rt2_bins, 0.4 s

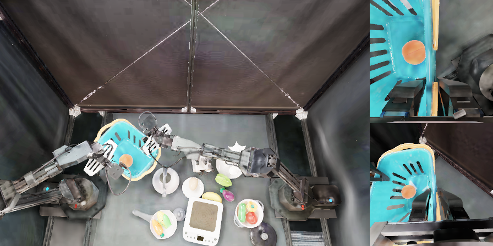R 223 193 173, 39 64 -66, 78 -61 -14, 15. L 118 340 169, 12 -8 -99, -78 60 -14, 17. Camera -213 38 1242, 43 -1 -90, 0 -100 2

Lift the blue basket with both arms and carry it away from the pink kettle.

0 133 127 128 128 128 128 255 133 127 128 128 128 128 255
